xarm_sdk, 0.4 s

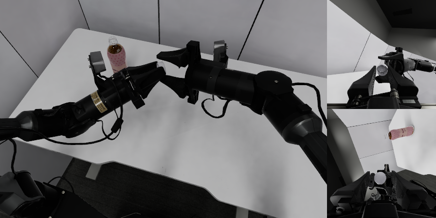R 328 46 333, 22 95 -23, -26 -17 -95, 55. L 315 63 335, 68 -70 22, -71 -56 43, 29. Camera 20 -39 696, 48 14 -86, 28 -96 0
right.set_servo_cartesian([328.0, 46.5, 332.7, -103.6, 11.8, -15.9])
right.set_gripper_position(474)
left.set_servo_cartesian([314.8, 63.5, 334.9, 62.4, -61.0, 68.9])
left.set_gripper_position(248)

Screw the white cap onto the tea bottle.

right.set_servo_cartesian([328.1, 46.5, 333.9, -103.6, 11.8, -15.9])
right.set_gripper_position(0)
left.set_servo_cartesian([314.7, 63.4, 334.9, 62.6, -61.0, 68.8])
left.set_gripper_position(0)
